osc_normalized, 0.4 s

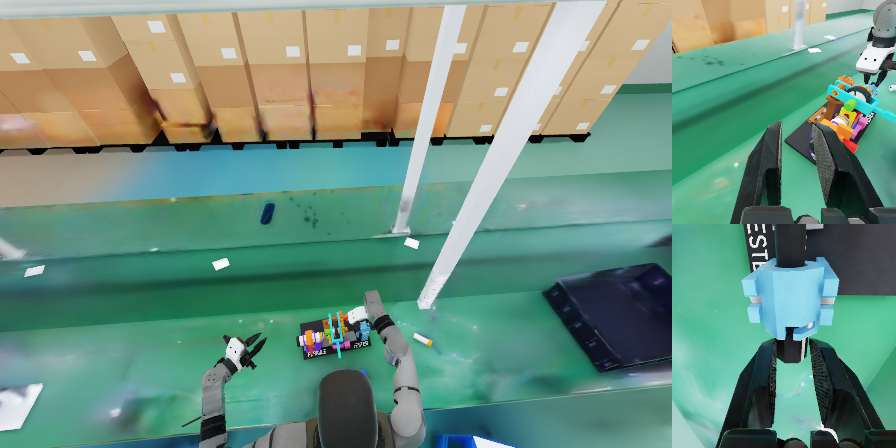R 347 -133 85, -12 -8 -99, 99 8 -13, 21. L 280 252 234, 73 -64 -23, -66 -75 0, 20. Camera -47 25 1129, 66 -4 -75, -7 -100 -1

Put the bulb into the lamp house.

[0.000, 0.005, 0.008, 0.000, 0.000, 0.000, 0.24, 0.000, 0.000, 0.000, 0.000, 0.000, 0.000, 0.53]
